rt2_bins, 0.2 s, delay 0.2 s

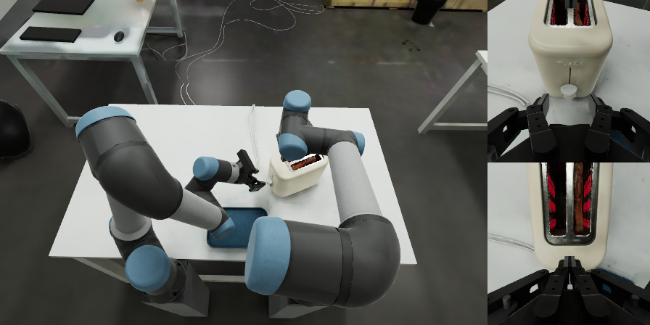R 405 -172 224, 1 0 -100, -91 -41 -1, 1. L 364 -80 138, 29 -64 -71, -91 -42 1, 53. Camera -160 -27 1065, 54 1 -84, 2 -100 0

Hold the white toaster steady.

0 128 128 125 128 128 128 255 130 123 119 128 128 128 97
